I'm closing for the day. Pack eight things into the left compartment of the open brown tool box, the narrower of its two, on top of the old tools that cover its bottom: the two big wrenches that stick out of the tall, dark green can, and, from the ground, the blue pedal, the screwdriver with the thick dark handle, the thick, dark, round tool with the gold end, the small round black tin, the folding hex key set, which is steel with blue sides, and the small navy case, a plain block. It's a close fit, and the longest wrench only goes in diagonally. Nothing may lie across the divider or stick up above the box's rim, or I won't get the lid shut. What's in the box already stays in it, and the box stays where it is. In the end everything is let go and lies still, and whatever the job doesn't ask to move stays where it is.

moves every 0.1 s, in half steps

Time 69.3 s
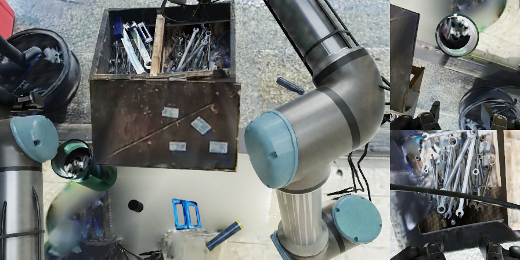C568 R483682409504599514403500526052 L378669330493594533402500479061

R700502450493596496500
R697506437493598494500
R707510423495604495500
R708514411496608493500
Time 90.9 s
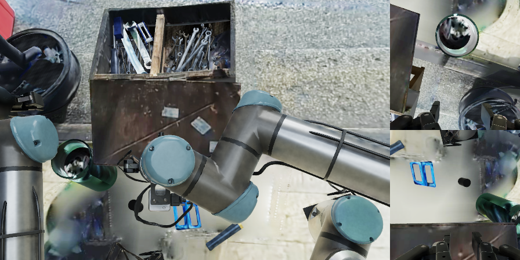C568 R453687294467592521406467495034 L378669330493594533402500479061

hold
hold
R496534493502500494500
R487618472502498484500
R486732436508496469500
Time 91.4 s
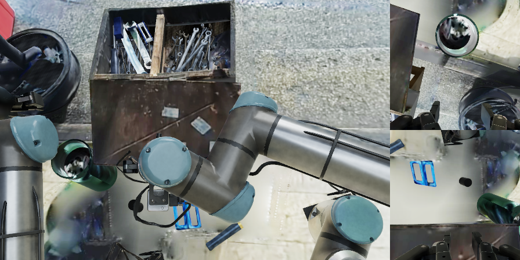C568 R452691294470593522405470495034 L378669330493594533402500479061

R490716437508496471500
R513790406512492462500
R519722422512494472500
R551766402518490465500
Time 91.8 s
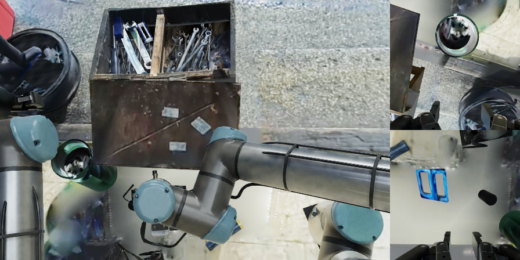C568 R451722285482595525402484492034 L378669330493594533402500479061

R547700424513492475500
R570714415518492472500
R574678427517492476500
R561632444513494483500
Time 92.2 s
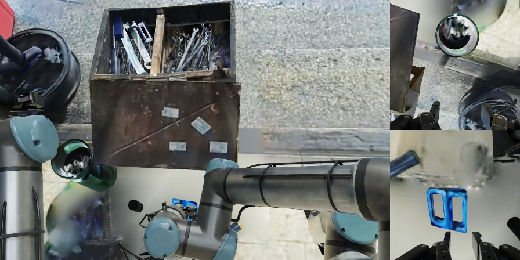C568 R458747275492595531401496488034 L378669330493594533402500479061

R543584464509496488500
R526546480506498493500
R513522489
R508512494
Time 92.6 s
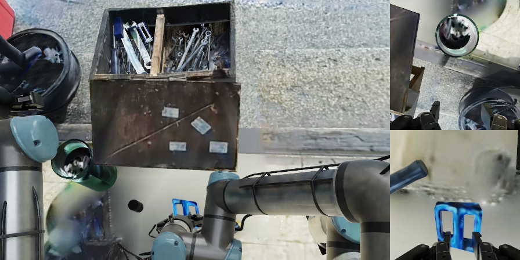C568 R462754272495594534401500486034 L378669330493594533402500479061

R505506495
R505504497
R503502497
R503502497
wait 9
R498508506
R499518510498500501500
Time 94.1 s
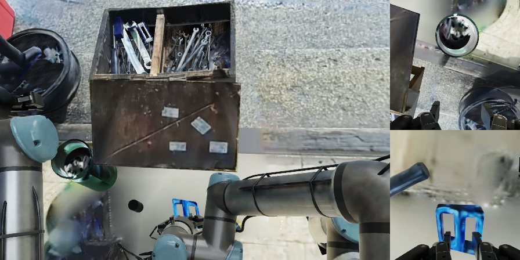C568 R462755272495594534401500486034 L378669330493594533402500479061

R500528515
R500536516
R500540516
R500540516496500499500
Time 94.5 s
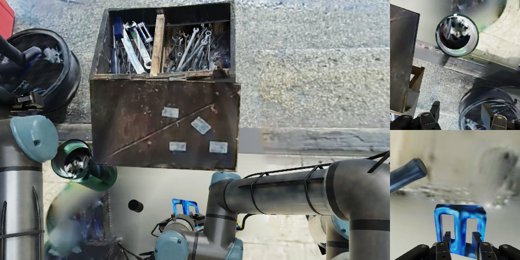C568 R462759273495594534401499486034 L378669330493594533402500479061

R500532515
R501530513
R499528512
R499524510
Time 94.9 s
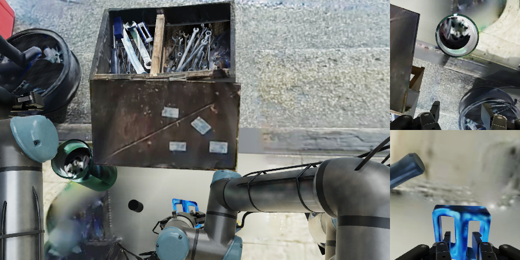C568 R462763275495594532401500486034 L378669330493594533402500479061

R500524508
R500524508
R498520506500500500467
R498516506500500500467
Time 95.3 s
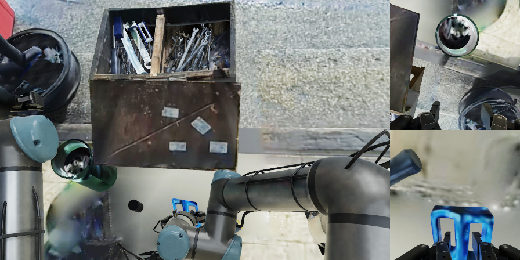C568 R462765276495594532401500486034 L378669330493594533402500479061

R499510504500500500467
R499506502
R501504502500500500479
R501504502500500500480
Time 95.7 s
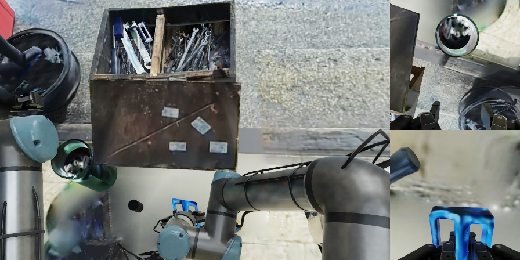C568 R462766276495594533401499486020 L378669330493594533402500479061

R501504502500500500480
R502504501500500500480
R502496501
R502488501
